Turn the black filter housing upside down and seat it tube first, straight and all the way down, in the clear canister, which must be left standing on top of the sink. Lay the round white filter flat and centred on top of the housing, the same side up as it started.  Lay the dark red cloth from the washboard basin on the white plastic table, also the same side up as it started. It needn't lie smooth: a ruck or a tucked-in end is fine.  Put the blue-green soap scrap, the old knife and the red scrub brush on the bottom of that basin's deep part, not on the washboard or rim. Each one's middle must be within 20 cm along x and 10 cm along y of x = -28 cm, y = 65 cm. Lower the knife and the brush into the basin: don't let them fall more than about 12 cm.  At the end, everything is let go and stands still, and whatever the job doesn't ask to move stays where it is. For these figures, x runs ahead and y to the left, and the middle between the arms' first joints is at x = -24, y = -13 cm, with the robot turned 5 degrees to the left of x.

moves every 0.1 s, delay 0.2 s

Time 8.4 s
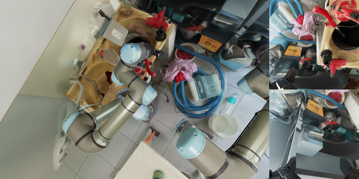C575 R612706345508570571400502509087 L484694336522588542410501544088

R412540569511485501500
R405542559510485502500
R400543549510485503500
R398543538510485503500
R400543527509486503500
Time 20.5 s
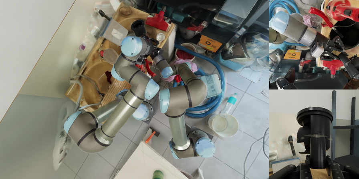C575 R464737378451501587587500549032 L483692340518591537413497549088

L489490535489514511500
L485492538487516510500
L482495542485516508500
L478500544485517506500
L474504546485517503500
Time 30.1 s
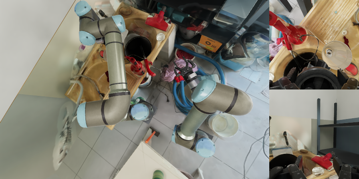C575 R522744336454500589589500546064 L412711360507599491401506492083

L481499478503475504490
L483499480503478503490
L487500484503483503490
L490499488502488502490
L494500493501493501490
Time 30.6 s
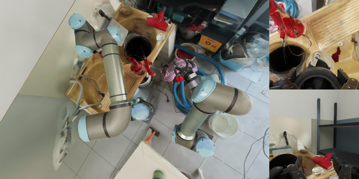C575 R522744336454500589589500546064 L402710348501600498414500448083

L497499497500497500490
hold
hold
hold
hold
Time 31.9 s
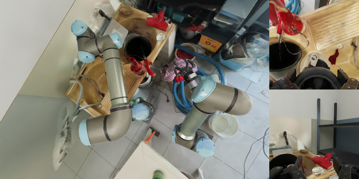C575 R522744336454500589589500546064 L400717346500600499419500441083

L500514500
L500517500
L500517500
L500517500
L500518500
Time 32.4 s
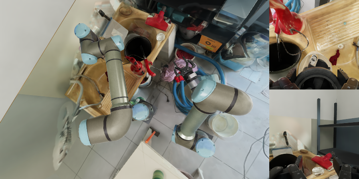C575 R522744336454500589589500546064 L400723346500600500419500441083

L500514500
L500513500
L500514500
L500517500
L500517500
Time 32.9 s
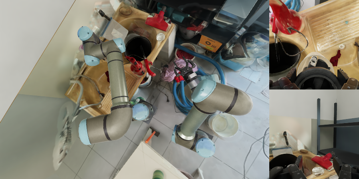C575 R522744336454500589589500546064 L400729346500600500419500441083

L500516500
L500515500
L500514500
L500509500
L500508500
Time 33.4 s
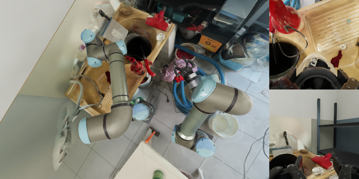C575 R522744336454500589589500546064 L400737346500600500419500441083

L500508500
L500510499
L500510499
L500509500
L500508500
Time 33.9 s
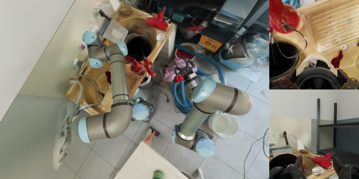C575 R522744336454500589589500546064 L400740346500600500419500441083

L500507500
L500506499
L500506500
L500505500
L500505500
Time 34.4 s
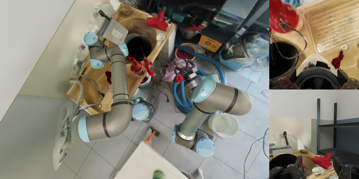C575 R522744336454500589589500546064 L400743346500600500419500441083

L500505500
L500505500
L500504500
L500503499
L500504499
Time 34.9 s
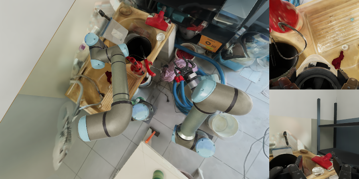C575 R522744336454500589589500546064 L399745346500600500419500441083

L500504500
L500504500
L500503500
L500504500
L500504500
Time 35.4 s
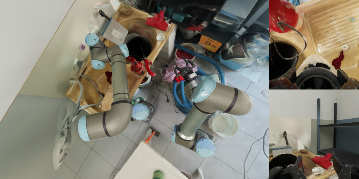C575 R522744336454500589589500546064 L399746346500600500419500441083

L500504500
L500503499
L500502500
hold
hold
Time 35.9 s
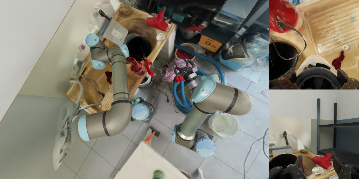C575 R522744336454500589589500546064 L399748346500600500419500441083

hold
hold
L500501500500500500514
L500500500500500500505
L500500499500500500505
hold
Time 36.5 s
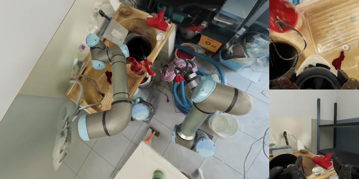C575 R522744336454500589589500546064 L399748346500600500419500441084

hold
hold
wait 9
L500488501
L500462502
L500437502
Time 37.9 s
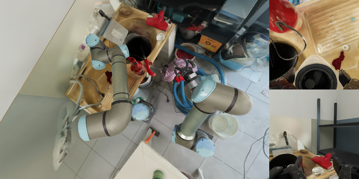C575 R522744336454500589589500546064 L399748345500600499419500441088

L500440500
L500467499
L500491500
hold
hold
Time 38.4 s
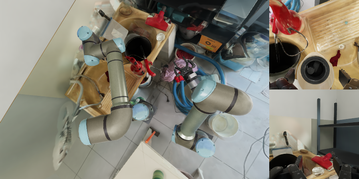C575 R522744336454500589589500546064 L400728345500600499419500441088

hold
L506503511500503500500
L524515540500512500500
L552532577500525500500
L586551606500536500500
L565538573500526500500
L585548573500529500500
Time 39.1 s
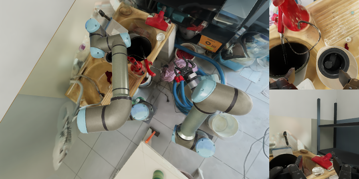C575 R522744336454500589589500546064 L411736363500600500409500458088

L612563575500534500500
L601557565500530500500
L603559547500529500500
L609562536500529500500
L597555530500526500500
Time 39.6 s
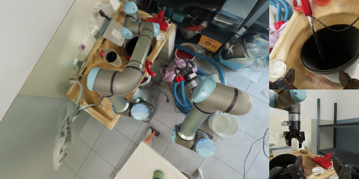C575 R522744336454500589589500546064 L454760396500600500400500505088

L572542515500518500500
L547529507500512500500
L540524505500510500500
L509506501
hold
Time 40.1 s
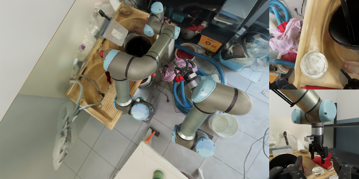C575 R522744336454500589589500546064 L490781405500600500407500537088

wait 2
L500515500
L498542500
L497553499
L497535498
L499511499
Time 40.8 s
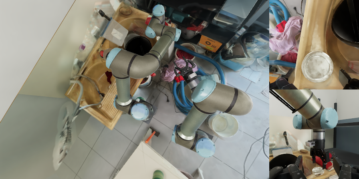C575 R522744336454500589589500546064 L491790406500600500408500539088

hold
hold
hold
L500501500500500500473
L500501500500500500473
L500500500500500500473
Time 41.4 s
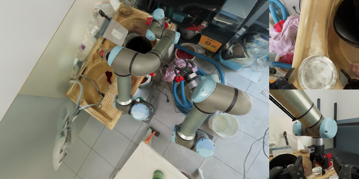C575 R522744336454500589589500546064 L491795405500600500408500539088

L500500500500500500487
L500500500500500500487
L500500500500500500487
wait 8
L487491500500498500490
L452466499500492500490
L404431491500483500490
L362401474500476500490
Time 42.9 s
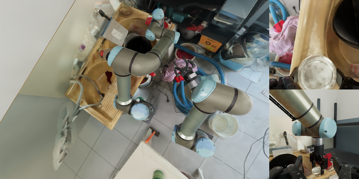C575 R522744336454500589589500546064 L488794406500600500407500537074

L402430477500483500490
L394425458500481500490
L383417433500477500490
L396425439501479500490
L414434429501481500490
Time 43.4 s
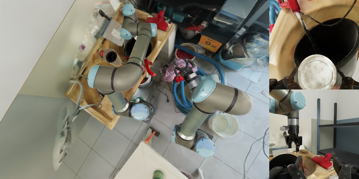C575 R522744336454500589589500546064 L439760394500600499400500508074

L423439418500481500490
L433446427500484500490
L459463442500488500490
L475477460500492500490
L479480466500493500490
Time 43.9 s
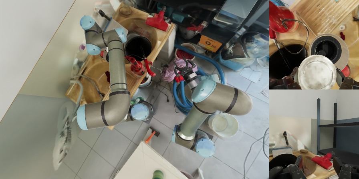C575 R522744336454500589589500546064 L400731361500600500402500478074

L496495492
hold
hold
hold
hold
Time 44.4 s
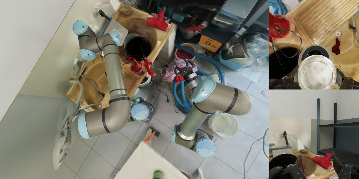C575 R522744336454500589589500546064 L395725352500600499404500472074

L500517501
L500550502
L500564500
L500542499
L500512499
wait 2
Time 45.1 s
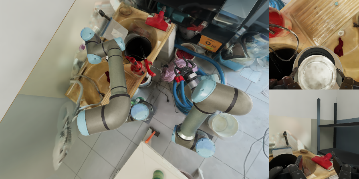C575 R522744336454500589589500546064 L395742352500600499404500472074

hold
L500507500
L500520500
L500526500
L500518500
L500506500
hold
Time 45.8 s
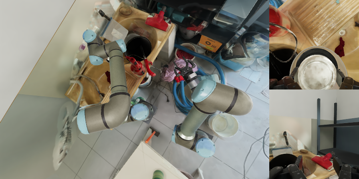C575 R522744336454500589589500546064 L395748352500600499404500472074

hold
hold
L500501500500500500514
L500500500500500500507
L500500500500500500507
hold
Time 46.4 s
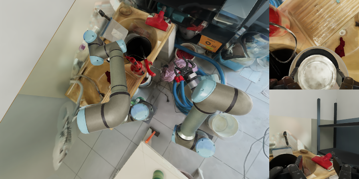C575 R522744336454500589589500546064 L395749352500600499404500472077

hold
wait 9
L500484501
L500453501
L500439500
L500459499
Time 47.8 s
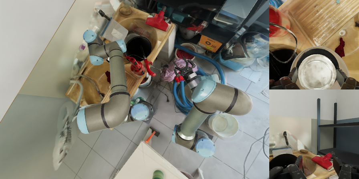C575 R522744336454500589589500546064 L395748352500600499404500472080

L500487499
hold
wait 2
L494508482499497499500
L483529442497490496500
L478548406495484492500
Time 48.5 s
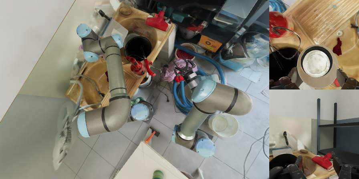C575 R522744336454500589589500546064 L395733352500600499404500472081

L485545413495485493500
L495524453497492496500
L499507488
hold
hold
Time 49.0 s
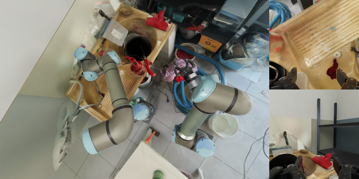C575 R522744336454500589589500546064 L388748323508599494410505456081

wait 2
L494517492499495499500
L482559467494484497500
L475606429488470494500
L483582442490477495500
L494584427490475494500
L505579422490475494500
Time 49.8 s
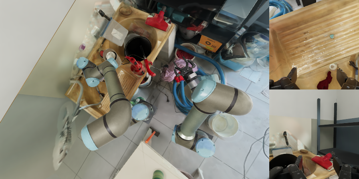C575 R522744336454500589589500546064 L382771309515598488423504436081

L510581414489473493500
L508535459495487497500
L503509489499497499500
L501500500
hold
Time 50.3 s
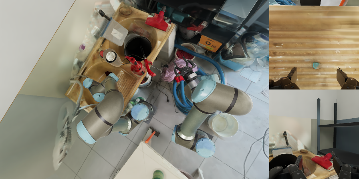C575 R522744336454500589589500546064 L383798282526595483446500416081

hold
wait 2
L503511498
L508530494
L510538492
L507524495
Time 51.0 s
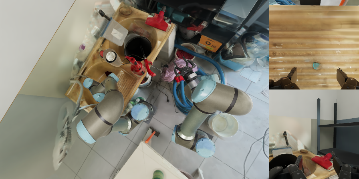C575 R522744336454500589589500546064 L384800282526595483446500416081

L502507499
hold
hold
hold
L500500500500500500460
L500500500500500500460
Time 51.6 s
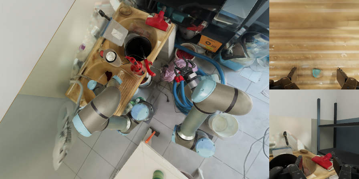C575 R522744336454500589589500546064 L386808280526595483446500416081

L500500500500500500460
L500500500500500500460
L500500500500500500460
L500500500500500500460
L500500500500500500475
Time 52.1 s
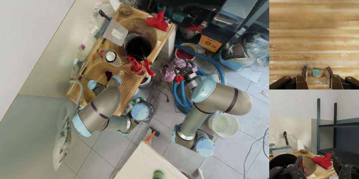C575 R522744336454500589589500546064 L386808280526595483446500416033

L500500500500500500480
L500500500500500500480
L500500500500500500480
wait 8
L476494517505503505490
L430479547515510516490
L411470558518513521490
L442479536511509514490
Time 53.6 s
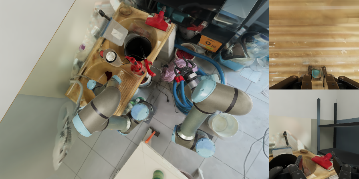C575 R522744336454500589589500546064 L381807284522596486444501417021

L483494510503503504490
hold
hold
hold
L499505504
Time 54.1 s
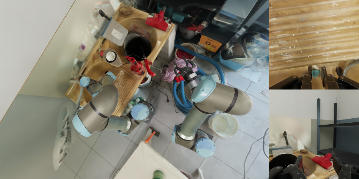C575 R522744336454500589589500546064 L362800296507600498436503424021

L496517517500501500490
L493534534500503500490
L493552549501505501490
L496566556501506501490
L502576557501506501490
L508579552501506500490
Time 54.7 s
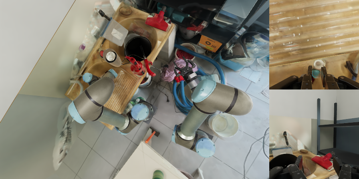C575 R522744336454500589589500546064 L360814309506600498433503426021

L513575543502505500490
L513562532501504500490
L510541519
L505518508
L501504502
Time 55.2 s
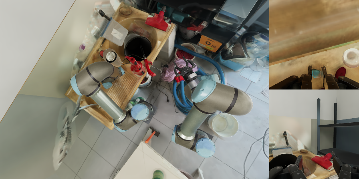C575 R522744336454500589589500546064 L364846329505600499427504432021

hold
hold
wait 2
L500500500500501500518
L500500500501501500518
L500500500501501500518
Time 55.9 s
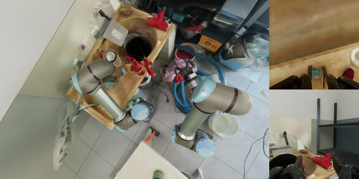C575 R522744336454500589589500546064 L365849330505600499427503432021

L500500500500500500511
hold
hold
hold
hold
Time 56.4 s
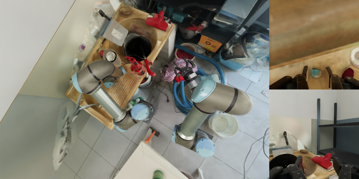C575 R522744336454500589589500546064 L365849330505600499426503433038

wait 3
L500494500500500500520
L500488500500500500520
L500483500500500500520
L500483501500500500507
L500483501
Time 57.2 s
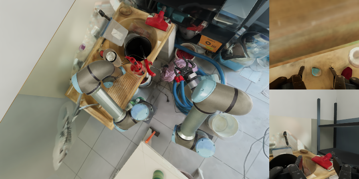C575 R522744336454500589589500546064 L365846330505600499426503433055

L500486501
L500492500
L500497500
hold
hold
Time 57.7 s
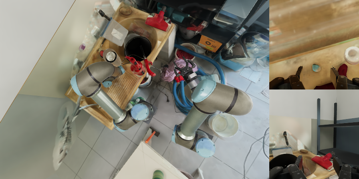C575 R522744336454500589589500546064 L365841330505600499426503433059

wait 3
L498500499501502500500
L492499497501507501500
L484497494501513502500
L477496490501519502500
L473495488501523502500
L472495486501524503500
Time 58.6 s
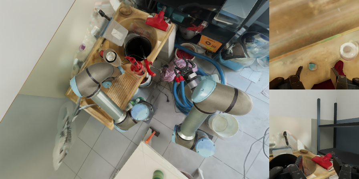C575 R522744336454500589589500546064 L362840328504600500419503441059

L474494487500523503500
L478495489500519503500
L485496493500512501500
L493499496500505501500
L497499499
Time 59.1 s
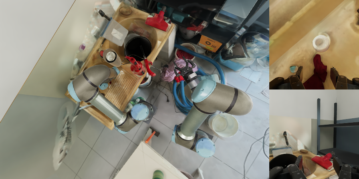C575 R522744336454500589589500546064 L351838323501600499404500472059

hold
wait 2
L499512500
L498536500
L499546498
L499531498
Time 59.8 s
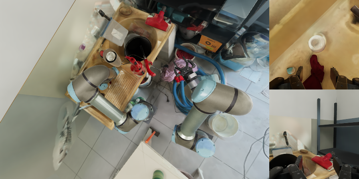C575 R522744336454500589589500546064 L350840322500600500403500474059

L500510498
hold
hold
hold
hold
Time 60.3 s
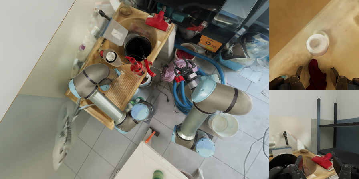C575 R522744336454500589589500546064 L349849322500600500403500474059

L500501499500500500460
L500501499500500500460
L500500500500500500460
L500500500500500500460
L500500500500500500460
L500500500500500500460
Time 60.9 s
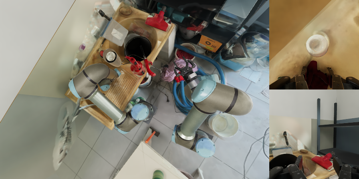C575 R522744336454500589589500546064 L349850322500600500403500474043

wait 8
L499496499
L496485496
L491468490
L486451483
L485437475
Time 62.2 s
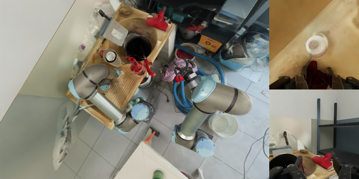C575 R522744336454500589589500546064 L349847321500600499403500474043

L486426467
L490418459
L495414450501499500490
L502413443
L510414437
